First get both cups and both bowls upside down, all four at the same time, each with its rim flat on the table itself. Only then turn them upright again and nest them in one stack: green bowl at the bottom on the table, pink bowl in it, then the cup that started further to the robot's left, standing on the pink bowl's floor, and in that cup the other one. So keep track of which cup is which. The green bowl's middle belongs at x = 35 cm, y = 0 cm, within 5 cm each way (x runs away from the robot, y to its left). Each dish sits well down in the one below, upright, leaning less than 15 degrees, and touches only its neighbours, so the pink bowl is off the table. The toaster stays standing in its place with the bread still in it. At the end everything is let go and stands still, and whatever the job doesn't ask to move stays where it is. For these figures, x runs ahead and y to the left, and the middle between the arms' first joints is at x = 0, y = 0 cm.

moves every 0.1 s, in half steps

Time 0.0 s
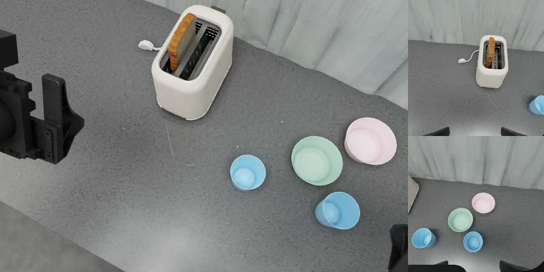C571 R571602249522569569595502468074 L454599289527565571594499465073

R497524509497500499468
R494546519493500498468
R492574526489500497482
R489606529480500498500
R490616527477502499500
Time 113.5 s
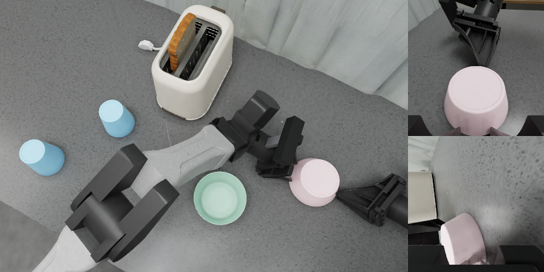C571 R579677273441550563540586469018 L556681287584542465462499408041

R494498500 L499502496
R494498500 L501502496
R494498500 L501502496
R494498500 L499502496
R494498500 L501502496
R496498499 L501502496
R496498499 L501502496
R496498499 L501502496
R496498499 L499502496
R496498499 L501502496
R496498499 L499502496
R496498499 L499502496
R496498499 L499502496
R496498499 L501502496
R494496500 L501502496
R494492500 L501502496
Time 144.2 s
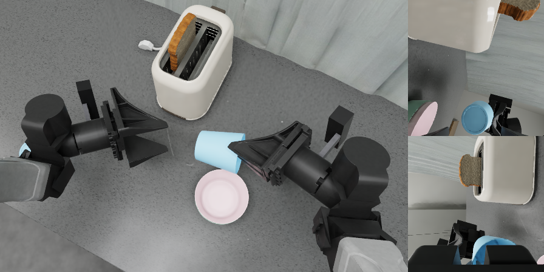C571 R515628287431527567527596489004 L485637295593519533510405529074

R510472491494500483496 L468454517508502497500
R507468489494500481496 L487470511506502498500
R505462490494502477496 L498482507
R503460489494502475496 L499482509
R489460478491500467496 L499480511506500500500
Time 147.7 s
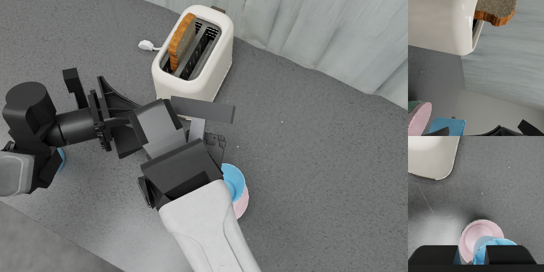C571 R504642274523590536596486476004 L482632297593517532509404525074

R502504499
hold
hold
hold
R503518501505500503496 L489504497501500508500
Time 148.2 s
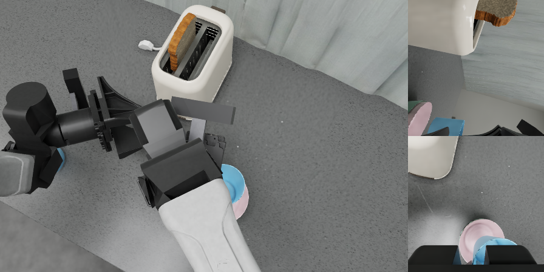C571 R504643274523590536596486475004 L482633297593517532509404526074

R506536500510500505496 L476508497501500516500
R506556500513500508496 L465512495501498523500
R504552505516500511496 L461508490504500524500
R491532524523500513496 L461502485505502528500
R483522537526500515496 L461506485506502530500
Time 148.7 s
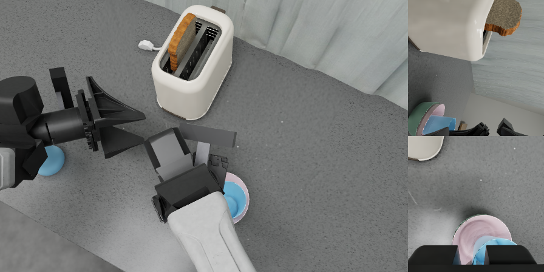C571 R506659270524591534596484475004 L476635297590527533519405526074

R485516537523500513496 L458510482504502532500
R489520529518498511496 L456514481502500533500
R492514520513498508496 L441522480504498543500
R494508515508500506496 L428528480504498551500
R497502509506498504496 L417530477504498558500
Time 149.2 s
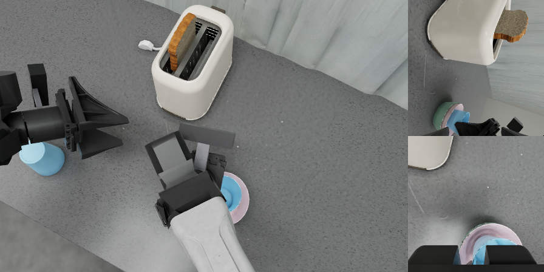C571 R505662273521589541596489474004 L465638297583543535537410523074

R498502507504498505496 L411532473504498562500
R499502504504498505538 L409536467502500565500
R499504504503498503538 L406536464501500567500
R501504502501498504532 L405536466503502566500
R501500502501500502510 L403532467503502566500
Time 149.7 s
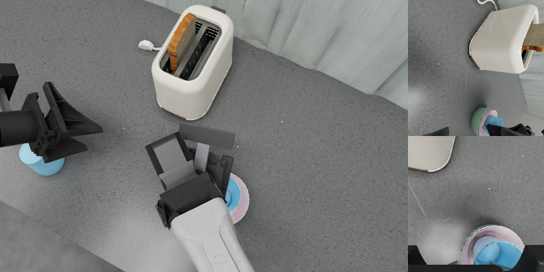C571 R504662274520588542596491474044 L449644295564567539563426523074

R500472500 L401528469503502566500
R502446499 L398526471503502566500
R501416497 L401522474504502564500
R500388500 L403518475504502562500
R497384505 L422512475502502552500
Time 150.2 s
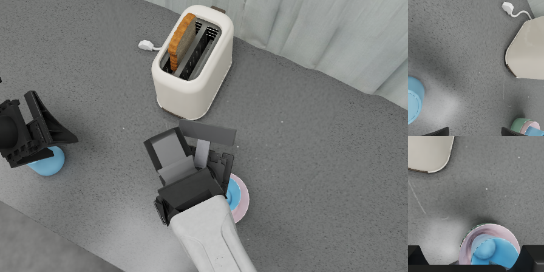C571 R505657274521589541596490474042 L433649293539582542584450522074

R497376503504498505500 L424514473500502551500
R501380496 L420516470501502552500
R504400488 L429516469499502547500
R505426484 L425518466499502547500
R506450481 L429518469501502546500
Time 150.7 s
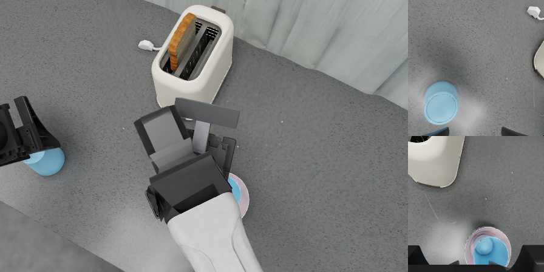C571 R504643276519588543596492474042 L421653292519589542593470522074

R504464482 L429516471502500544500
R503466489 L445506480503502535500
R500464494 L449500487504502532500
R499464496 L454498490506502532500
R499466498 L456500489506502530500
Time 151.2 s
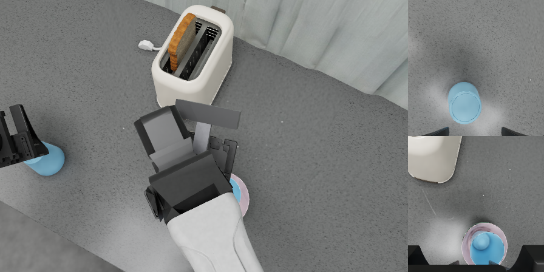C571 R504641274520589541596491474042 L414655290505591542596485522074

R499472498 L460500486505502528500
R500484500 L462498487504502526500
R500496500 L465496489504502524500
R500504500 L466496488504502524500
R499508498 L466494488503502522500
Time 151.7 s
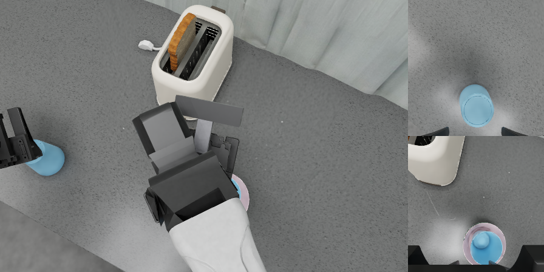C571 R504637274518589543596492475042 L410657290497590543597493522074

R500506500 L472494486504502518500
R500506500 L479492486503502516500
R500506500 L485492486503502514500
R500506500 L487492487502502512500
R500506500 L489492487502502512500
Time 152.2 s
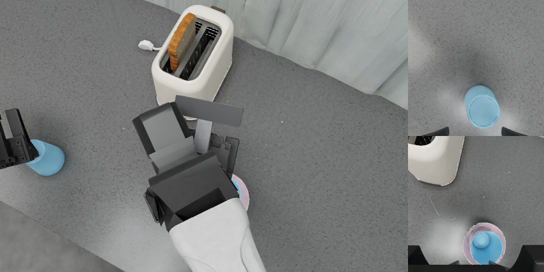C571 R504637274518589542596492475042 L408657289494590543597496522074

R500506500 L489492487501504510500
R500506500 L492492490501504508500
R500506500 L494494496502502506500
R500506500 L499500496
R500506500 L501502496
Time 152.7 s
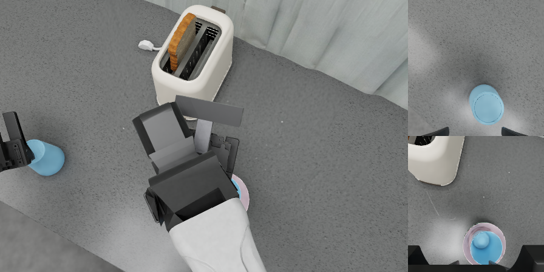C571 R504637274518589542596492475042 L406656288490589544598500521074

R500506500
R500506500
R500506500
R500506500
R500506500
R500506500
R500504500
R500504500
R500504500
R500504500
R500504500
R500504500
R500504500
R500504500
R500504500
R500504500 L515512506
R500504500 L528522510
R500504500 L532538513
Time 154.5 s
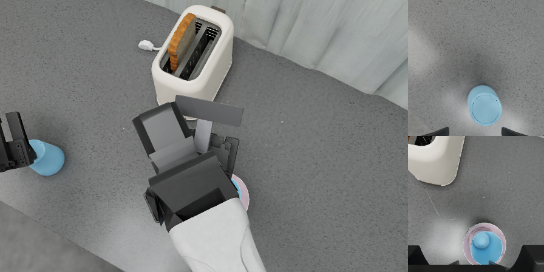C571 R504637274518589543596492475042 L408656289491588546598500520074

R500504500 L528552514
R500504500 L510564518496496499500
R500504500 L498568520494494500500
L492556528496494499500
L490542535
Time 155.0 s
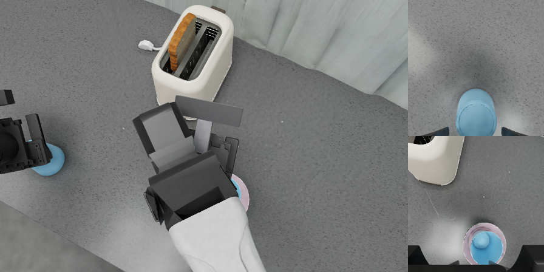C571 R504638274519589542596492475042 L411666291492590544598500519074

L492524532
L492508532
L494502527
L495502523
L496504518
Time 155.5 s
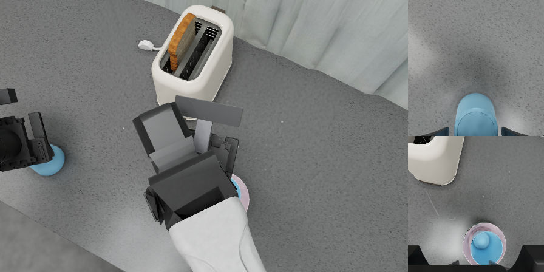C571 R504638274519589542596492475042 L410667293492589545598499519074

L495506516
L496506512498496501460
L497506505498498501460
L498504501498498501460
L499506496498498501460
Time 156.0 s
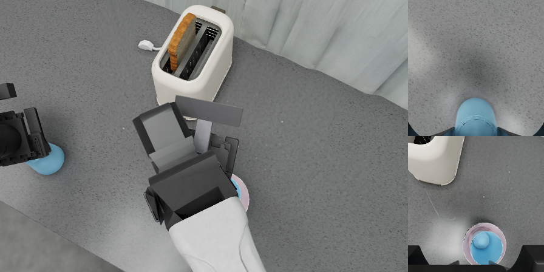C571 R504638274519589542596492475042 L410668296491589545598499521057

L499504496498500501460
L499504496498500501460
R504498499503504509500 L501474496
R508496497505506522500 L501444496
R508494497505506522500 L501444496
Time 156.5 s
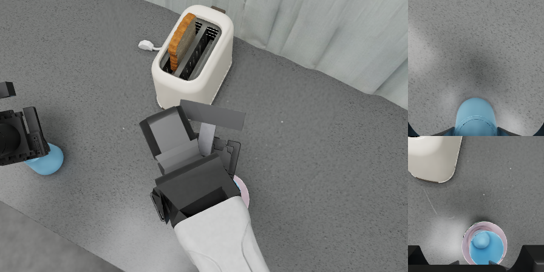C571 R506643273517590539596493474042 L409666296490589544598500522057

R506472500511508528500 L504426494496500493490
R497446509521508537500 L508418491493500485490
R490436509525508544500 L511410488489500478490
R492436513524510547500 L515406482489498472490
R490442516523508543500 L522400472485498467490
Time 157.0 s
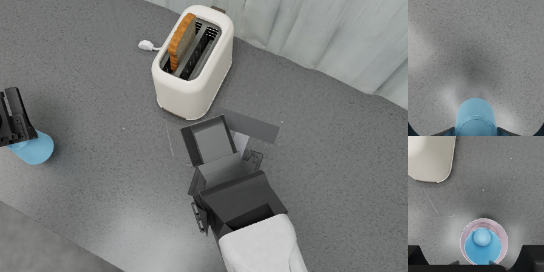C571 R510643272505591542594510467042 L408653299494591541597495524057

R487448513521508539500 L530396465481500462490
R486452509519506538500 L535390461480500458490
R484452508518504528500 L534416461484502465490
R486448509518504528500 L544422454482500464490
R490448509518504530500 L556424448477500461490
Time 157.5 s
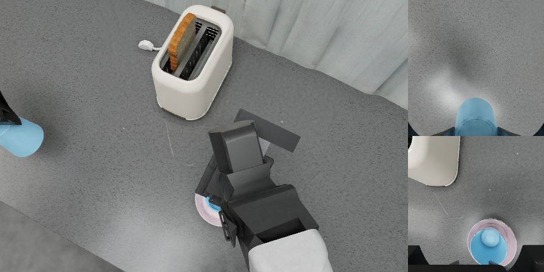C571 R510642272492589545590526464042 L410638299508593535595482526057

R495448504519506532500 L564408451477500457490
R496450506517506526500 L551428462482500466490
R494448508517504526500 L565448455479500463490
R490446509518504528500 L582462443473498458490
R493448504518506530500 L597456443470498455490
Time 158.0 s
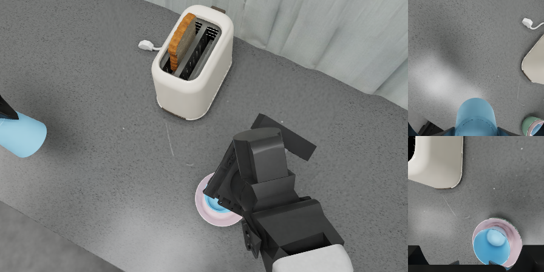C571 R511642272483586549584538462042 L417626296523593529590469530057

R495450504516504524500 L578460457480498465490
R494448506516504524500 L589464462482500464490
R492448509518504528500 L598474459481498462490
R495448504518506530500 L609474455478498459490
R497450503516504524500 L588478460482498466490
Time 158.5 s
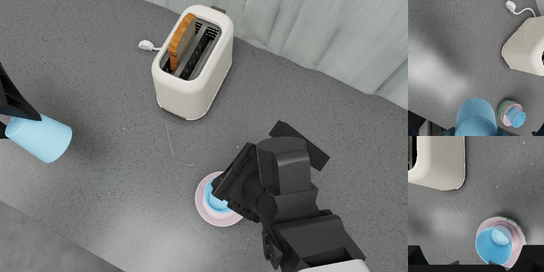C571 R512641271475582552577549460042 L431622293537590522584457534057

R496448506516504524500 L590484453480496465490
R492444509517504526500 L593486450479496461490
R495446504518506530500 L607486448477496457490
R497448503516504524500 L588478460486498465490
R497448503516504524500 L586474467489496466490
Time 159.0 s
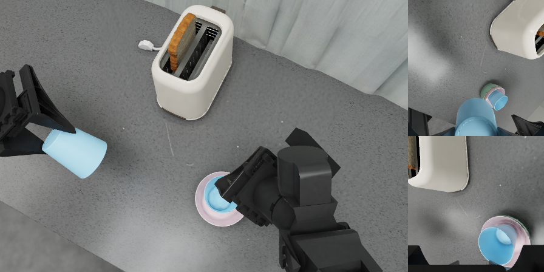C571 R513641271467577555569559459042 L446624287551585511575449542057

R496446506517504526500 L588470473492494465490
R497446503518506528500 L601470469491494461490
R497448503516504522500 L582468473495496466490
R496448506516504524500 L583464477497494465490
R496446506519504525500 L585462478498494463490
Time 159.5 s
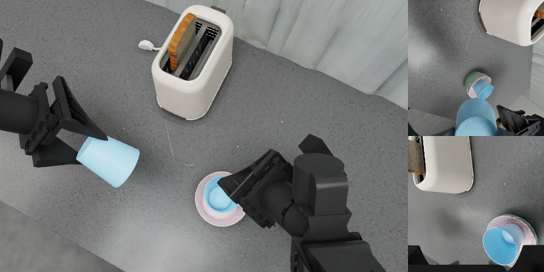C571 R514640271461571559560568458042 L460624284563577505566443550057

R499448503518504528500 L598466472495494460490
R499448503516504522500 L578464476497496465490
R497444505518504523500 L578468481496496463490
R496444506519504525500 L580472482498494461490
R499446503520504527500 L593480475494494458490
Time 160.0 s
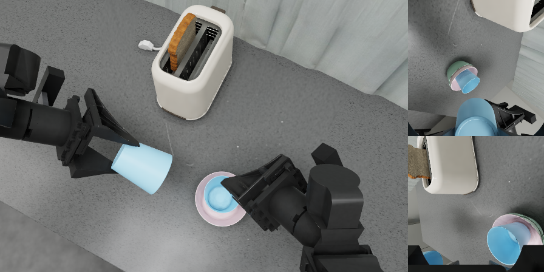C571 R515639271455563563549576458042 L475626280574567502554438557057

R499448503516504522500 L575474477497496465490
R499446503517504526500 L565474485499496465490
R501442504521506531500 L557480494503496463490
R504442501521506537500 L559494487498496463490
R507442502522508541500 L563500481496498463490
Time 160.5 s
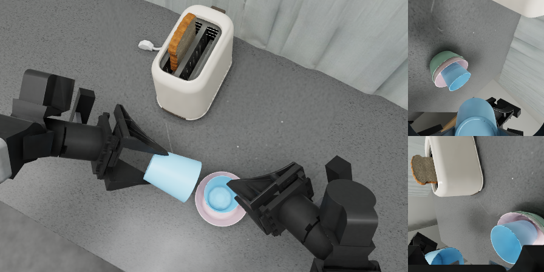C571 R517638270449553568534585459042 L486630277583556503542434562057

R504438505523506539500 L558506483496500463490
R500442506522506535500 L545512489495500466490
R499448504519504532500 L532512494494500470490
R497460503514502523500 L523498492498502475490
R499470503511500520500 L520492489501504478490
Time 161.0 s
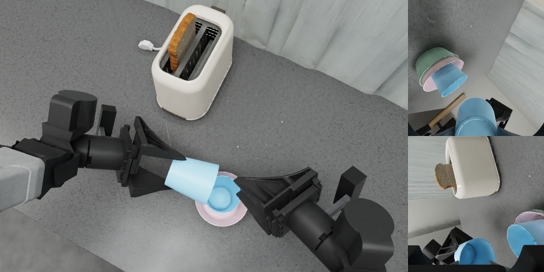C571 R518633271445537575516593466042 L493637277589545504532432566057

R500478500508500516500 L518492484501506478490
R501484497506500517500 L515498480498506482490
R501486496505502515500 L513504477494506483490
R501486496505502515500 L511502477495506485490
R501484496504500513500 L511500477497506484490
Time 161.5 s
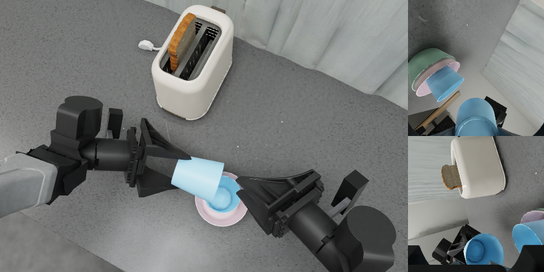C571 R518632271444531576508594468042 L496639277592540505526431567057

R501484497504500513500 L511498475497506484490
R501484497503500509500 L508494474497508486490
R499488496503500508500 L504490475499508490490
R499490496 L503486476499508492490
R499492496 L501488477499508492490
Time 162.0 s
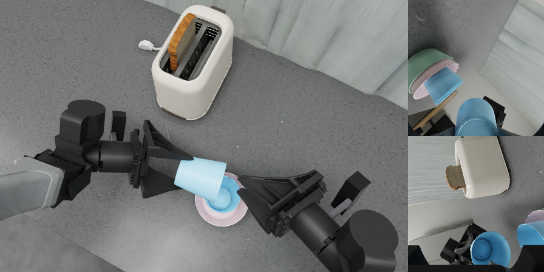C571 R518630271443527577504595470042 L497640278593537506524430567057

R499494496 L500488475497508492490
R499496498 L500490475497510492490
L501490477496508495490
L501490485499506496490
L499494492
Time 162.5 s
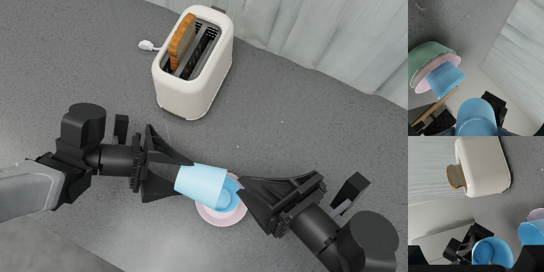C571 R518630271442527577503595469042 L497639275594534502524431568057

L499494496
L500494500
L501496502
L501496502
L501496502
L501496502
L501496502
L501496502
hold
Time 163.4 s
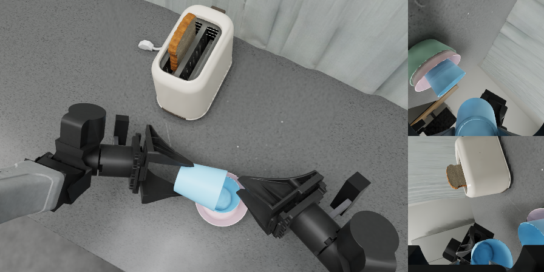C571 R518630271442527577503595469042 L497639274594534501524430568057

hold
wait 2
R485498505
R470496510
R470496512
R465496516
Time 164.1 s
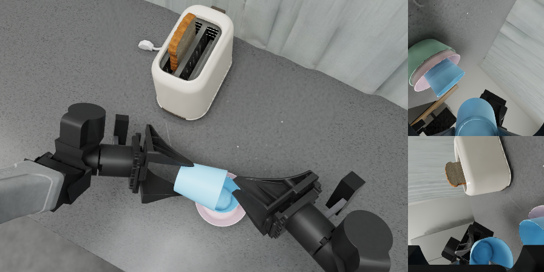C571 R516630270441527576503595469042 L497639274594534501524430567057

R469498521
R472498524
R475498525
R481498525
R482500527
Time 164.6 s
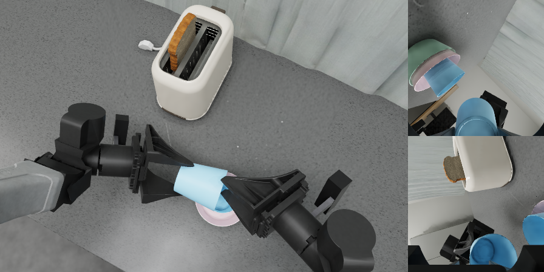C571 R511630271441527576503595468042 L497639274594534501524430567057

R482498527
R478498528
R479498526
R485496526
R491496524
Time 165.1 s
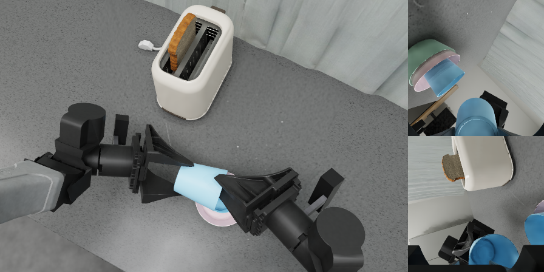C571 R509631272441528576504595468042 L497639274594534501524430567057

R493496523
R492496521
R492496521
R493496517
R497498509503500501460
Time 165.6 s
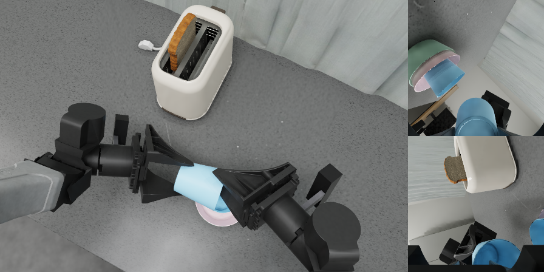C571 R508630274442527577503595470035 L497639274594534501524430567057

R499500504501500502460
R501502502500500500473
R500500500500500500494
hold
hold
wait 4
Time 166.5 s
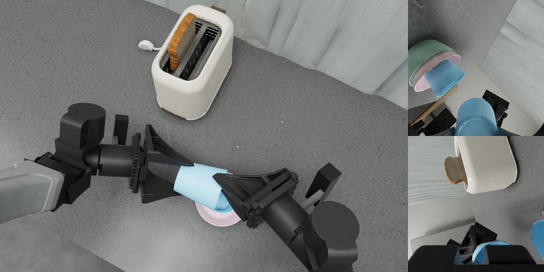C571 R508631275442526577503595470004 L497639274594534501524430568057

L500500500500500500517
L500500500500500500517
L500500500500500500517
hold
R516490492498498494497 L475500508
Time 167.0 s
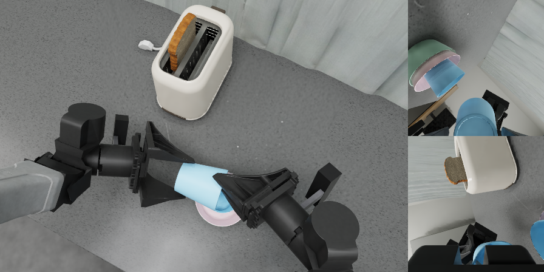C571 R508631275442527577503595469003 L497639274594534501524430568074

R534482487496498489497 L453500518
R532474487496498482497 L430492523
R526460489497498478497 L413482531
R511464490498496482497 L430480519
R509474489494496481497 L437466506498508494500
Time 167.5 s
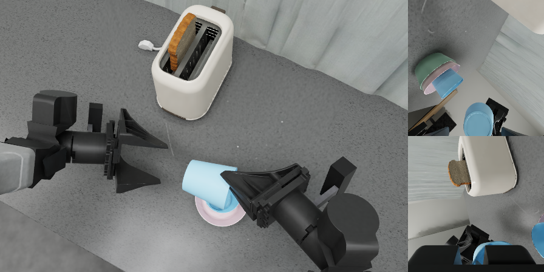C571 R511625274445532577512594469003 L484638281593536505524430567074

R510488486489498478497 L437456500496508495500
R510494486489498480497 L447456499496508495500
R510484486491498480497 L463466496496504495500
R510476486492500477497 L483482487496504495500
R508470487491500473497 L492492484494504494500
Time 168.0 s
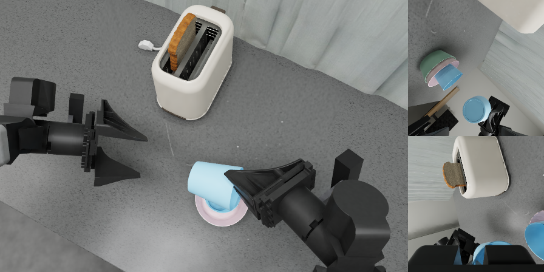C571 R513623274449543574522590463003 L477633283593536503525430567074

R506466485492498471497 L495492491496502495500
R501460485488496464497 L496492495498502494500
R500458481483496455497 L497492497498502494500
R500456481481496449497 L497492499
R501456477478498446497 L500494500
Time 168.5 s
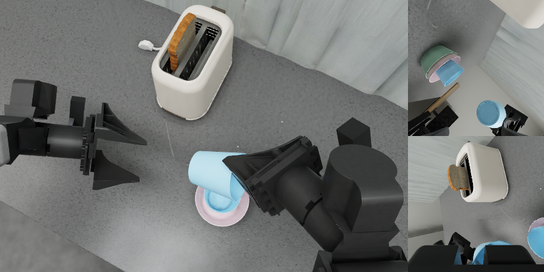C571 R511612277459556572543582461003 L477633281594534500525431567074

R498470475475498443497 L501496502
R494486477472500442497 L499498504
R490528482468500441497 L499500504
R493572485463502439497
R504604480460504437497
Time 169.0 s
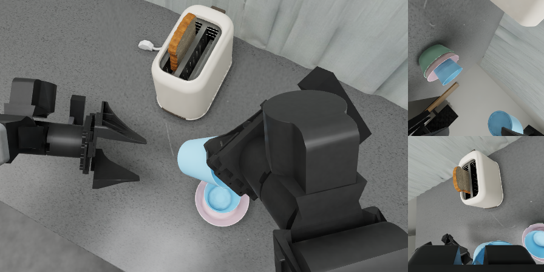C571 R504604280477570567566562458003 L477632281594533500525430567074

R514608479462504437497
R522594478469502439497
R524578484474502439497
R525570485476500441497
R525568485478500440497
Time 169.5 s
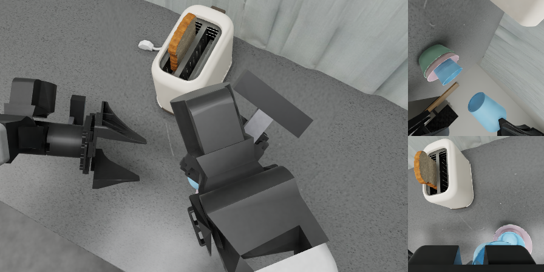C571 R503619280504583556582530450003 L477632281594533500525430567074

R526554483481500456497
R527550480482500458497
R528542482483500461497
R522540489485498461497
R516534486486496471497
